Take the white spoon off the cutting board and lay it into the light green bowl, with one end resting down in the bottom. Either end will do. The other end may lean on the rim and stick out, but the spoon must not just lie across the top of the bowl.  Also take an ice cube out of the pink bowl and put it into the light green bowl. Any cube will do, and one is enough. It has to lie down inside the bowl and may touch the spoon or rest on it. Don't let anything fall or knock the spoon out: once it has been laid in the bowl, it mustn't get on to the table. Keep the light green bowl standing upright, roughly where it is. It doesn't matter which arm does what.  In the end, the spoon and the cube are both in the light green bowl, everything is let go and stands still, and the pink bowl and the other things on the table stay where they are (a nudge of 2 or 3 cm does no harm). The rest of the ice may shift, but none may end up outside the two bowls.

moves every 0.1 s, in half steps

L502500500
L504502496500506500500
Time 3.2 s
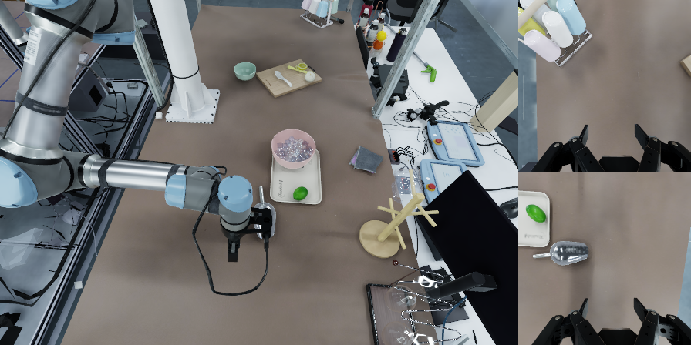C555 R479704322492600500497499400087 L529697738504600502488503401087

L509502491502512500500
L517504485502520502500
L526508478504528502500
L534510469504538502500
L541512462504546504500
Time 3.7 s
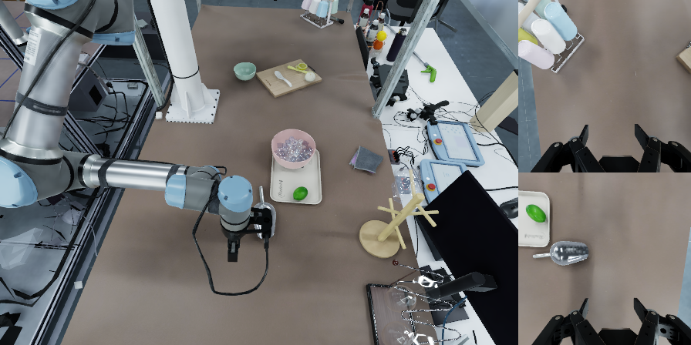C555 R479704322492600500497499400087 L532697736504600503477504403087

L548516454504556504500
L554518445506564503500
L559520437506570505500
L562524427506578505500
L565526416506584505500
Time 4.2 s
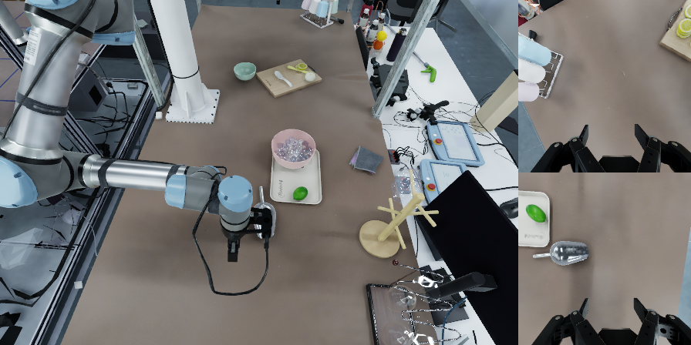C555 R479704322492600500497499400087 L540700727503600505446506416087

L569530408507590507500
L570532398507596507500
L571536388507602507500
L570538378507606507500
L567542368507610509500
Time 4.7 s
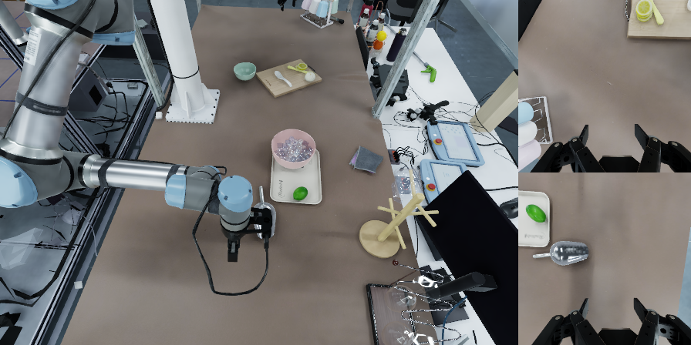C555 R479704322492600500497499400087 L551705712502600507412505453087

L566544358507614509500
L562546348505616510500
L557548341505620510500
L550550333503622510500
L546552326503624510500
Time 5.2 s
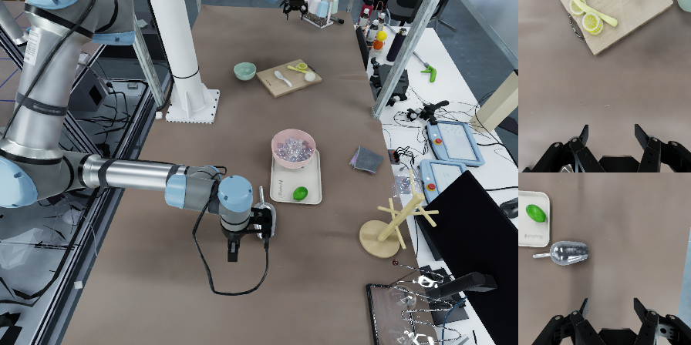C555 R479704322492600500497499400087 L560712689502600509401501513087

L539552318503624512500
L530552313503624512500
L522552307503624510500
L514552306501624510500
L506552303501622510500
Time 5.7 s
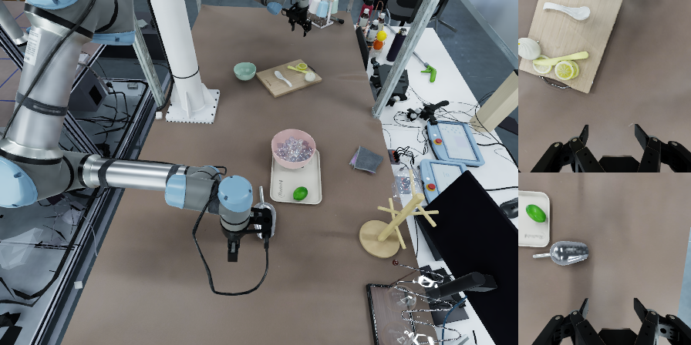C555 R479705322492600500497499400087 L564720661502600509430495571087

L497552302499622510500
L489550300499620510500
L481548303499616508500
L476544305497614508500
L470542310497610508500
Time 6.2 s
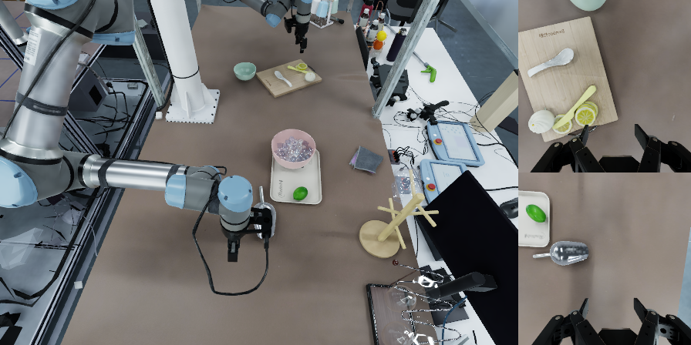C555 R479705322492600500497499400087 L563727631502600507484494599087

L464538314497606506500
L459536321497602506500
L456532329497598506500
L452530337496592504500
L451526348496586504500
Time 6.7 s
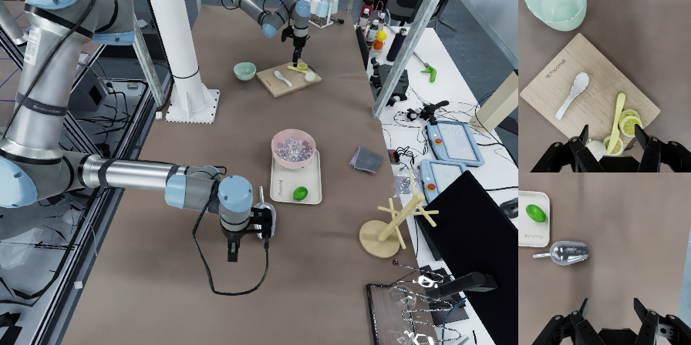C555 R479705322492600500497499400087 L557732605501600504537496593087

L450524358496580504500
L451520370496574504500
L452518382496566502500
L457514395496558502500
L460512411496550502500
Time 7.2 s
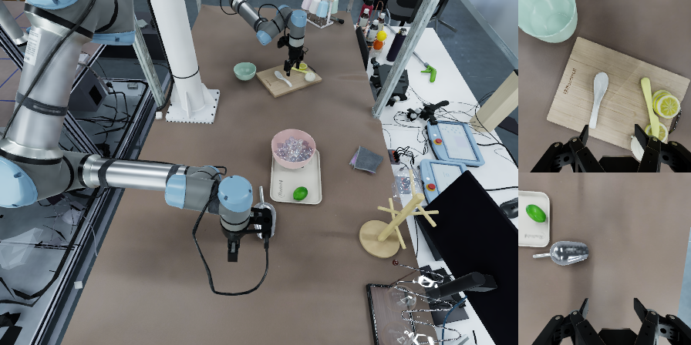C555 R479705322492600500497499400087 L549735586500600502568498573087

L468510424496542502500
L473506442496532500500
L480504457498524500500
L488502473498514500500
L493502485500508500500
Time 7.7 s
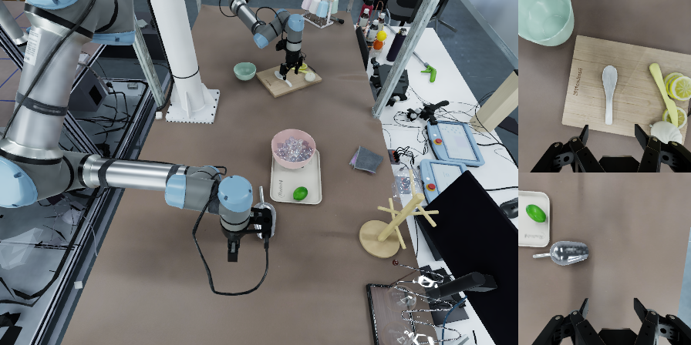C555 R479705322492600500497499400087 L546736577500600500579500561087

L497502490
L499502494
L500502498
hold
hold
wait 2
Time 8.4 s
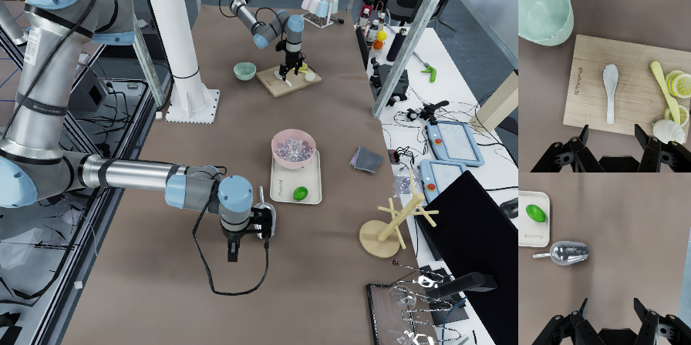C555 R479705322492600500497499400087 L545736576500600500580500560087

L498510504500500500465
L495520508500500500465
L495524510500502500465
L495532512
L495536512500502500463
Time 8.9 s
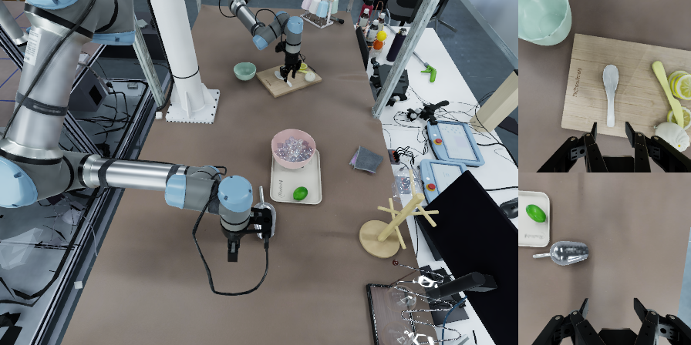C555 R479705322492600500497499400087 L545739577500600500580500560055

L495538510500500500478
L497540508500500500483
L497538506500500500484
L499536506
L498526504500500500464
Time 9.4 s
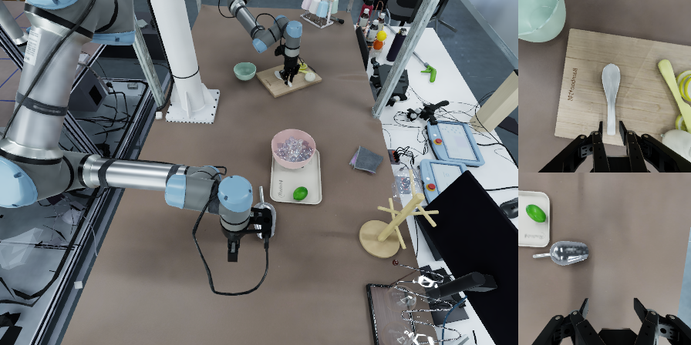C555 R479705322492600500497499400087 L544744578500600500581500559035

L500518504500500500464
L500510502500500500464
L500506502
L500504502500500500479
L500502502500500500484
